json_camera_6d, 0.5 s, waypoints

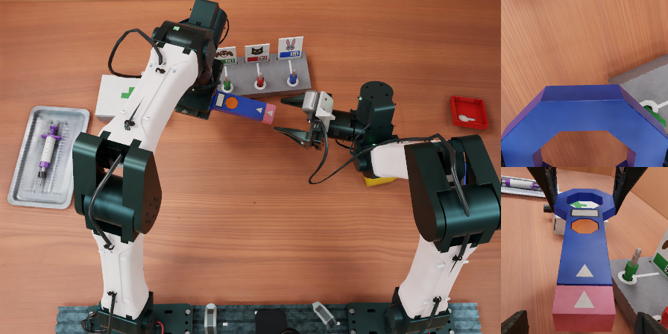R 67 -104 869, -95 -20 24, 25 -96 15, 60. L -100 -145 882, -4 15 99, 25 -95 15, 72. Camera 897, -1 -32 -95
{"right": {"position": [0.067, -0.104, 0.869], "rotation": [-0.203, -0.206, -0.957, 0.245, -0.957, 0.154], "gripper": 0.060}, "left": {"position": [-0.100, -0.145, 0.882], "rotation": [-0.967, -0.257, 0.003, 0.254, -0.955, 0.154], "gripper": 0.072}}

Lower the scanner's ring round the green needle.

{"right": {"position": [0.059, -0.105, 0.872], "rotation": [-0.208, -0.216, -0.954, 0.252, -0.954, 0.161], "gripper": 0.068}, "left": {"position": [-0.100, -0.145, 0.880], "rotation": [-0.967, -0.254, 0.005, 0.252, -0.956, 0.147], "gripper": 0.060}}
